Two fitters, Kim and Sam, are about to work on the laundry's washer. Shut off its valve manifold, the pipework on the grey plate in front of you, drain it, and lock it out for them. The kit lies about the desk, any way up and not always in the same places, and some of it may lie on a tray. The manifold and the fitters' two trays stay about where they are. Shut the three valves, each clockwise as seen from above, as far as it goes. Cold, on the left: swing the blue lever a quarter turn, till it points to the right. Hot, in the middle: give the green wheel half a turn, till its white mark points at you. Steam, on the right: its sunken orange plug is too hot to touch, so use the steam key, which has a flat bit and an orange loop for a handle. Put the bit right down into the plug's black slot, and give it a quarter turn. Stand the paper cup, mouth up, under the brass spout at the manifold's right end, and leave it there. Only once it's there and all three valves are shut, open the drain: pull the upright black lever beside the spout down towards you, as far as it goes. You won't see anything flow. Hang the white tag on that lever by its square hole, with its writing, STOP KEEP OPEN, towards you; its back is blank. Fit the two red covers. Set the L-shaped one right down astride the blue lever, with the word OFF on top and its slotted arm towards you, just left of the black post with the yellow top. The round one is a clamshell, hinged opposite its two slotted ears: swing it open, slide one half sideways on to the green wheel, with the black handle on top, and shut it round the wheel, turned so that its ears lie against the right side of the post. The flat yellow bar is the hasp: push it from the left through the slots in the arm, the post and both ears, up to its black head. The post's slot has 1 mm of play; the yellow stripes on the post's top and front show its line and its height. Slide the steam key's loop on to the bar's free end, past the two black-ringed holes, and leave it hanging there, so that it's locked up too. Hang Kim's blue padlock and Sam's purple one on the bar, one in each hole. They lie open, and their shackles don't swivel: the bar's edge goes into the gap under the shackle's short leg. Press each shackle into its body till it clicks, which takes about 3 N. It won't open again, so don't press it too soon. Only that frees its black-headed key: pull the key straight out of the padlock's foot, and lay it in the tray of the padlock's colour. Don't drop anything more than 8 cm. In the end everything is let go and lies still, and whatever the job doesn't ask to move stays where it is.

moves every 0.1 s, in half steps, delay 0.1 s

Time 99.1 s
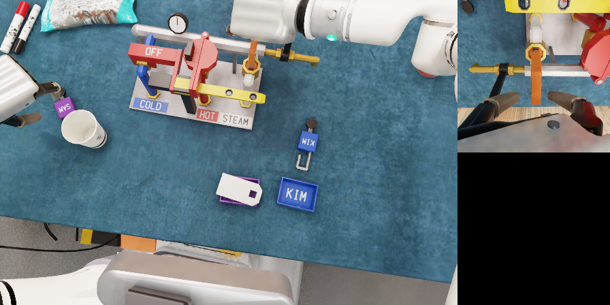C577 R511634337505596526401501516036e557551274 L415641304515598514569479569036e370549249

hold
hold
hold
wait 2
R500500498498500502466
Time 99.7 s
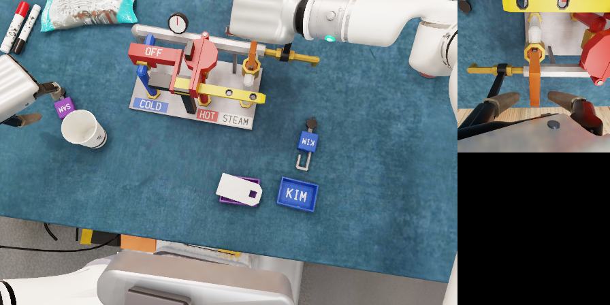C577 R511635337505596526401501516036e557552274 L415641304515598514569479569036e370549249

R500500498500500502466
R500500500500500500494
R500500500498502500493
R500500500500500500493
